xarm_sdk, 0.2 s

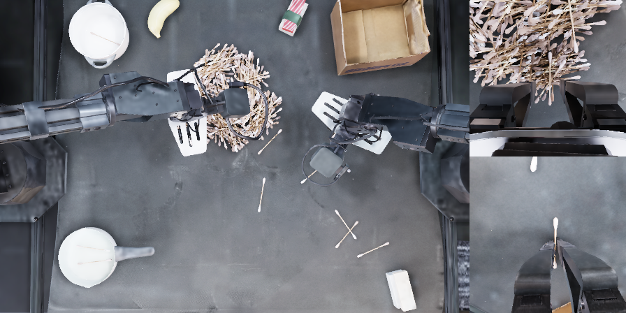R 96 -208 12, 0 -1 -100, 57 82 -1, 1. L 102 110 50, -1 1 -100, -98 -19 1, 27. Camera -9 7 858, 5 1 -100, 0 -100 -1
right.set_servo_cartesian([96.0, -207.8, 12.4, -179.7, 0.6, 145.3])
right.set_gripper_position(7)
left.set_servo_cartesian([101.6, 110.2, 49.7, 179.6, 0.8, -79.1])
left.set_gripper_position(366)

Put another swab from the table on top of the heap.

right.set_gripper_position(0)
left.set_servo_cartesian([103.8, 113.7, 59.5, 179.5, 0.8, -77.1])
left.set_gripper_position(373)
